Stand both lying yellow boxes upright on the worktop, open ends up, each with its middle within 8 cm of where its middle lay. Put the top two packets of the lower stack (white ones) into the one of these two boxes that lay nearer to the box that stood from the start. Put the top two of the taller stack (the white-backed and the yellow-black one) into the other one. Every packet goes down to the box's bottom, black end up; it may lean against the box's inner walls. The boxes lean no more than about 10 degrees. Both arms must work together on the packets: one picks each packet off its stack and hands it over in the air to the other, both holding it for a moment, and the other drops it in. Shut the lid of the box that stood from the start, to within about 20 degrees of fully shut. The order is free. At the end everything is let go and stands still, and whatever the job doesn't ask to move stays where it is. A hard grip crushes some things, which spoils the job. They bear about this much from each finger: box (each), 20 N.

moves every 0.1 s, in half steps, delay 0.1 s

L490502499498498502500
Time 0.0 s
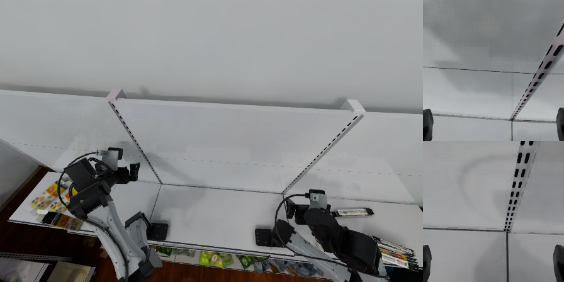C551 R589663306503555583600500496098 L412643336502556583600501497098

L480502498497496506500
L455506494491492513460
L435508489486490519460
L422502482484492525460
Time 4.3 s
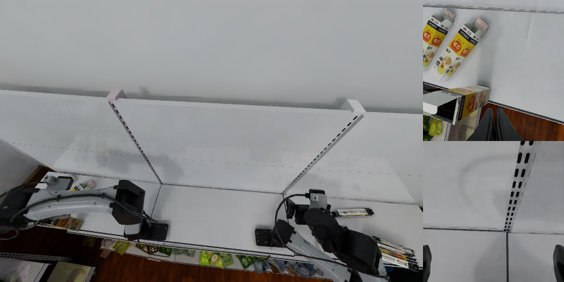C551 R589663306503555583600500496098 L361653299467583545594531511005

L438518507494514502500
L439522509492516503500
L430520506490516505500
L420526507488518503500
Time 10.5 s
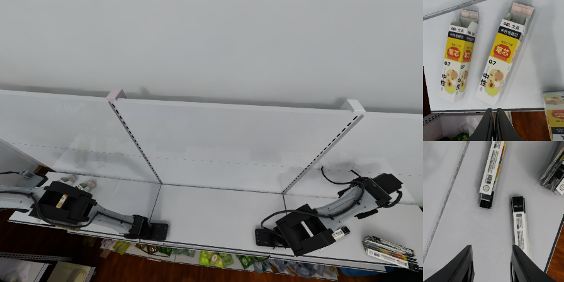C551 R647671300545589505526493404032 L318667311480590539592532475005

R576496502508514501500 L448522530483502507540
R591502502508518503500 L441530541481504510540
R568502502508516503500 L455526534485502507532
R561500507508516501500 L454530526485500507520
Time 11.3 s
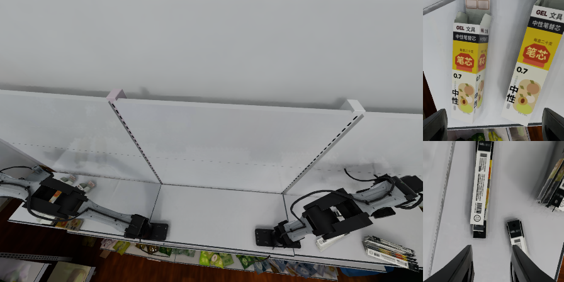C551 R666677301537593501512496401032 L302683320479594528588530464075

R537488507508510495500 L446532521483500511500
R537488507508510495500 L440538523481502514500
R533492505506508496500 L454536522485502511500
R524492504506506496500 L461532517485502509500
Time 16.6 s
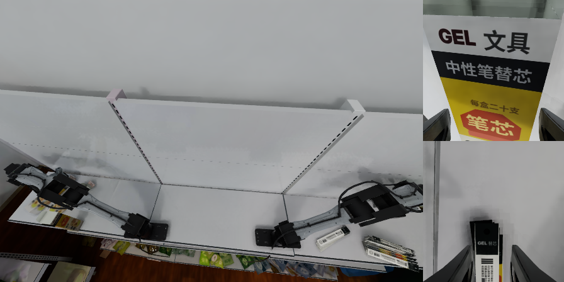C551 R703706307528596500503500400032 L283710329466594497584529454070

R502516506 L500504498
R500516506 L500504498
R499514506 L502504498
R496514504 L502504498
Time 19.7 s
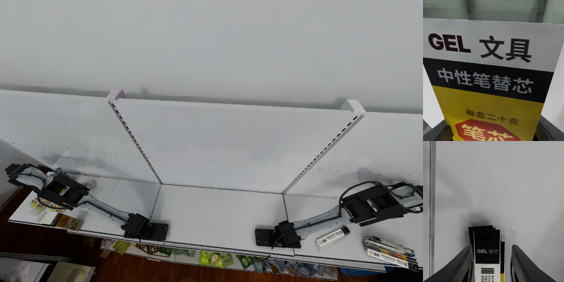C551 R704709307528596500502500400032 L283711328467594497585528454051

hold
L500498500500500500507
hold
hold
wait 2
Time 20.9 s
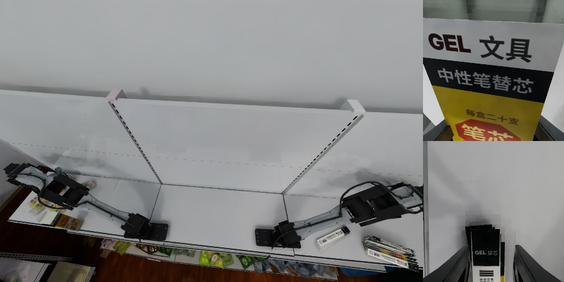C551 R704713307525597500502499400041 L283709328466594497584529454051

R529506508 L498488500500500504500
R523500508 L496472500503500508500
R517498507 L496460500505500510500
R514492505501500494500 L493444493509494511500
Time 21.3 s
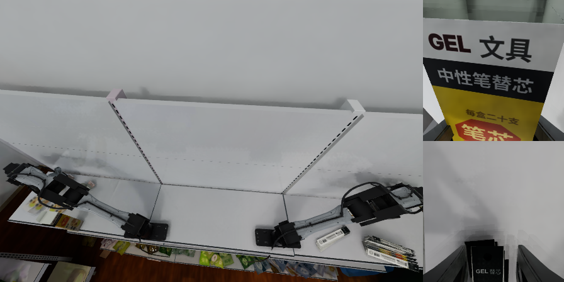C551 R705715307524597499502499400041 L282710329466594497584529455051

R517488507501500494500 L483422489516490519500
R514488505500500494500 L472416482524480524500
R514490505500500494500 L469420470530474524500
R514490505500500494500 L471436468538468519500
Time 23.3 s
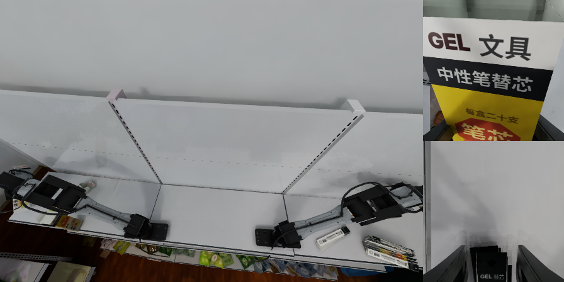C551 R707714308527596500502499400041 L263690326417554517552562559051

L519448510544466518500
L521452506546466520500
L522452502546466520500
L528458500544466520500
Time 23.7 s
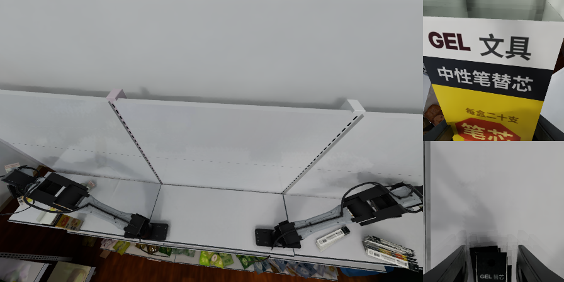C551 R707714308527596500502499400041 L264688328410542512535552578051

L530458499544464520500
L534462495544464520500
L536464493546464520500
L539466487546466522500
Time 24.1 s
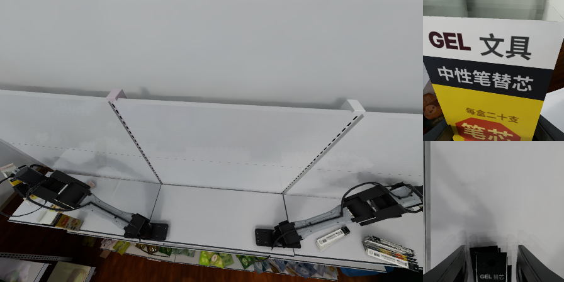C551 R707714308527596500502499400041 L267688329405530503514536592051

L541468483546466522500
L545472480544466522500
L545474480544466522500
L541484483538472519500
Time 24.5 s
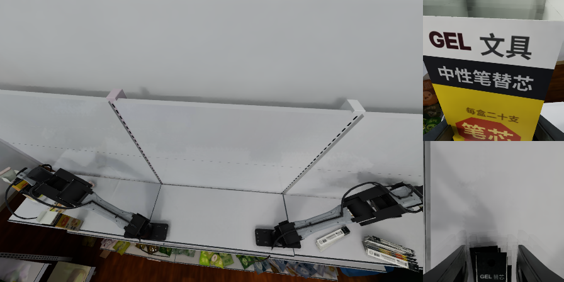C551 R707714308527596500502499400041 L272688327402520493496517598051

L537492483531476515500
L527492486521484510500
L521502490513490507500
L518508495508494503500
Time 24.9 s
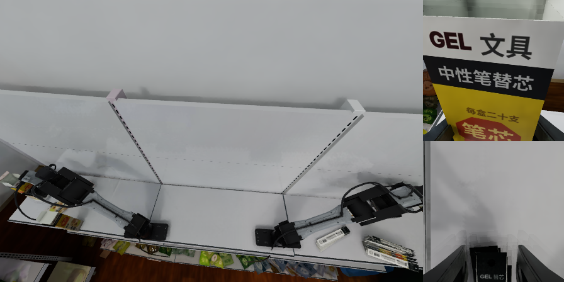C551 R707714308527596500502499400041 L274688325402516487488507599051

L518518499506496501500
L516524501
L516530501
L514540501
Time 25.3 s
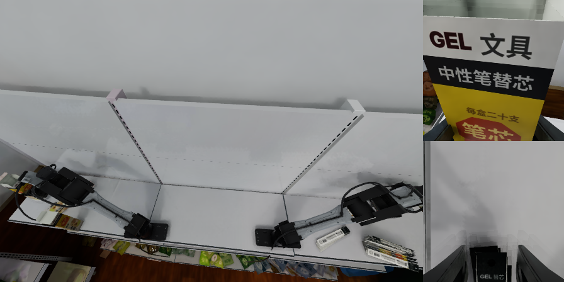C551 R707714308527596500502499400041 L274688325402513486486504599051

L514540503
L514536503
L516530503
L514524503
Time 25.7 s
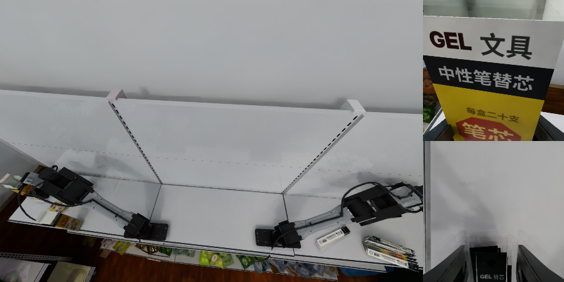C551 R707714308527596500502499400041 L274690325402514485486504599051

L514524503
L514524503
L514522503
L514522503
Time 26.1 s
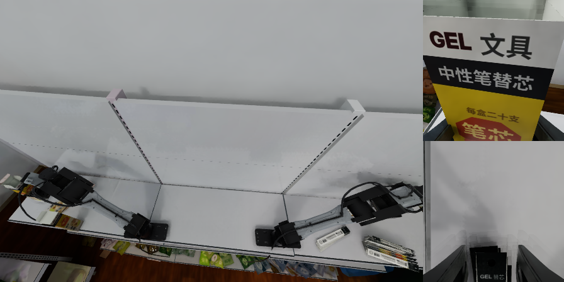C551 R707714308527596500502499400041 L275691325402514485486504599051

L512518501
L508512501
L506512500
L504510502
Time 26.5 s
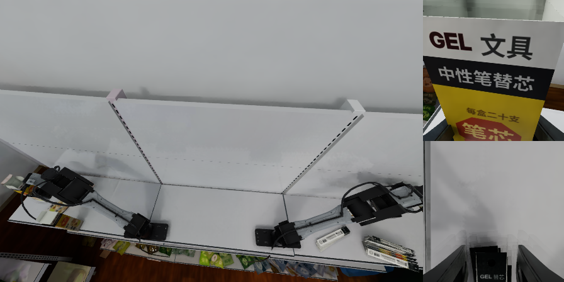C551 R707714308527596500502499400041 L276691325402514485485503599051

L504510502
L504510502
L504510502
L502510502
L502510502
L502508502
L502508502
L502508500
L502506500
L502506500
L500504502
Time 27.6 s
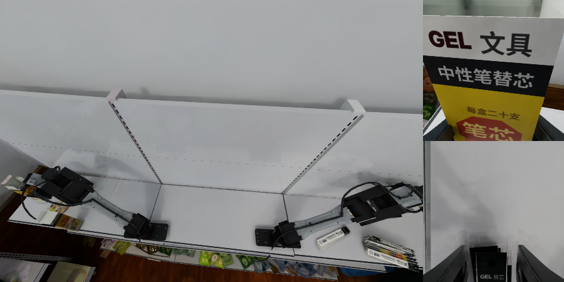C551 R707714308527596500502499400041 L276692324402514484485503599050

L500504502
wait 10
R500502498
R500504498502500498500 L500502502500500500526
R498508498 L502502502500500500526
R492512495 L508478501502500506513
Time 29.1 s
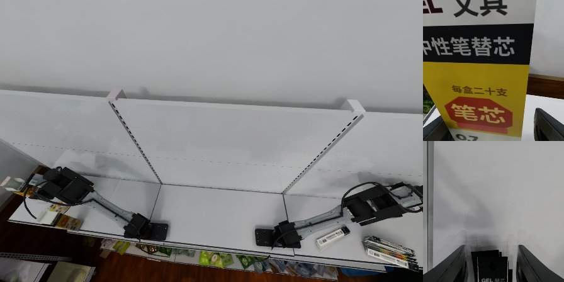C551 R709713308530595500502500400041 L278699326403520486487507599075

R483516493500500506500 L516444497505498512500
R485512493 L530430499505496514500
R483512493 L532406503507496517500
R483510493 L528390504510496521500
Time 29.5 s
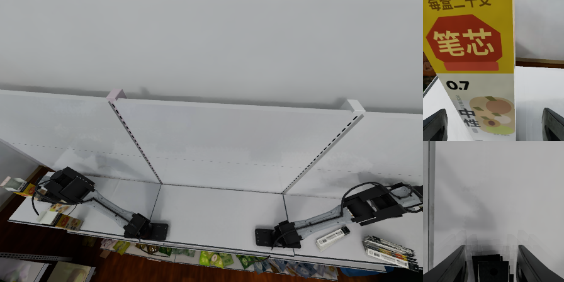C551 R709714308530596500502500400041 L284701327404524488490510599075

R483510493 L522390494510492521500
R490502497 L515400489510490521500
R494496500 L511408487510490519500
R498492500 L509412487510490519500
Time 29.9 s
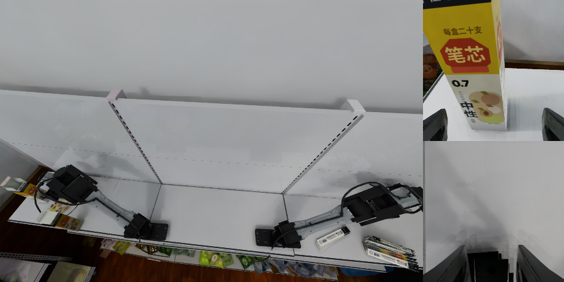C551 R707716308527596500502499400041 L288698328403523489491510599075

R498492500 L509412487510490519500
R500490502 L509410487512490519500
R502488502 L509410489512490519500
R502488502 L505412488512490519500
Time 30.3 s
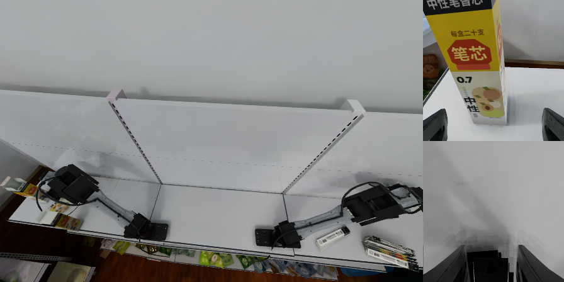C551 R707717308527596500502499400041 L291695329403522489490510599075

R502488502 L501420488509490517500
R502490502 L497426486509490517500
R502494500 L495428486509490517500
L495428486509492517500
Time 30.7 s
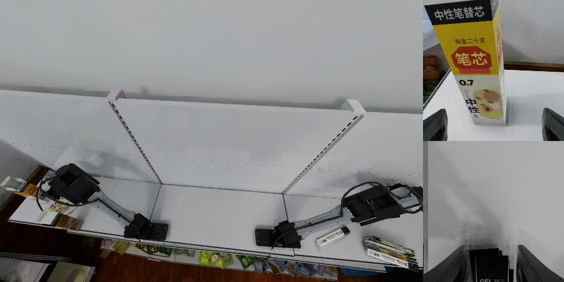C551 R707715308528596500502500400041 L291694329403521488490510599075

L495428486509492517500
L495436488509492515500
L495456490507494511500
L495478492504496506500
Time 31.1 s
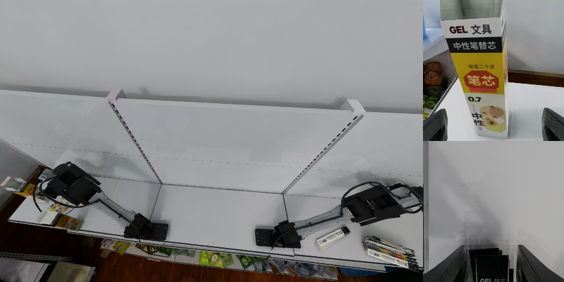C551 R707715308528596500502500400041 L291687328402516486486506599075

L496490496
L496492498
L496492500
L496492500
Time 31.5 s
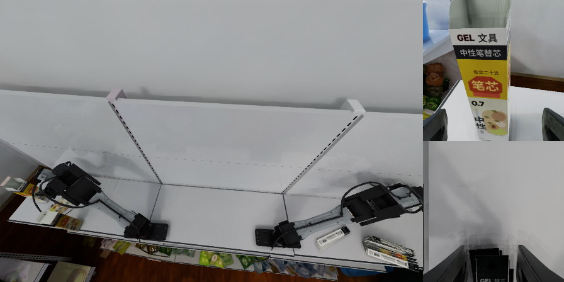C551 R707715308528596500502500400041 L291687327402516485486505599075

L496492500
L496492502
L496494502
L498496502
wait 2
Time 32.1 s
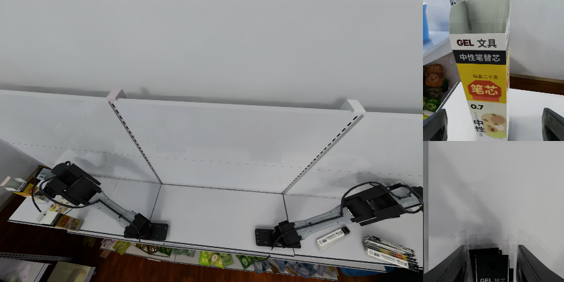C551 R707715308528596500502500400041 L291686328402515485486505599075

hold
R500500500500500500480
R502500500500500500480
R502500500500500500490
hold
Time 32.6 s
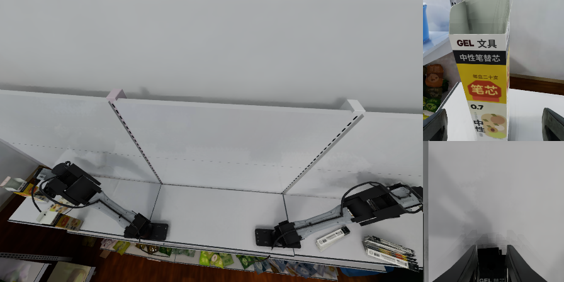C551 R707715308527596500502500400024 L291686328402515485486505599075

hold
hold
R500502500500500500507
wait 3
R500498500
R502492500500500498500
R504480502500500496500
R506470501501500494500
R506466501501500492500
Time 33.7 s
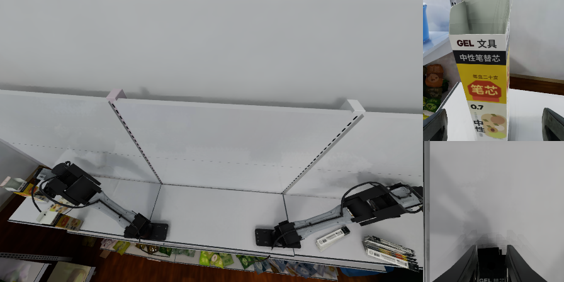C551 R707715308528596500502500400024 L291686328402515485486505599075

R506462501501500492500
R506462501501500492500
R504466502501500492500
R504472502501500494500
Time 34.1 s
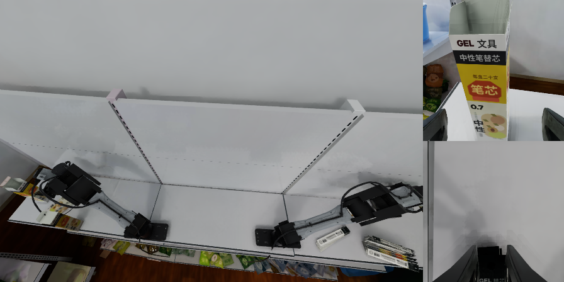C551 R707713308529596501502500400024 L291686328402515485486505599075

R504474502
R502478502
R504476502
R502480500
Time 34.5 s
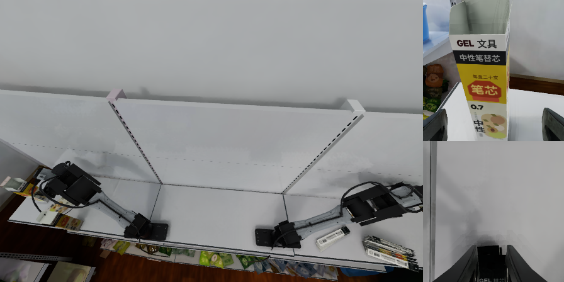C551 R708712308530595501502500400024 L291686328402515485486505599075

R502486500
R500496500
hold
R498504500
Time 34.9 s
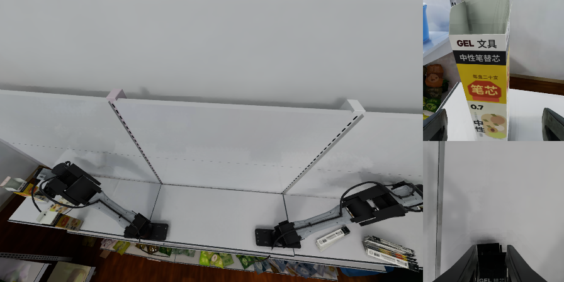C551 R708709308532595501502501400024 L291686328402515485486504599075

R500504500
R500504500
R498504500
R500504500
R500504500
R500504500
R500504500
R494498500 L508500503500504498500
R490490499502498500500 L518500504500508494500
R464474499506496503500 L543502508499516486500
R440460499511492507500 L567510510498522478500
R424450498515490509500 L579520513498526476500
R418452499517488511500 L580522519498530476500
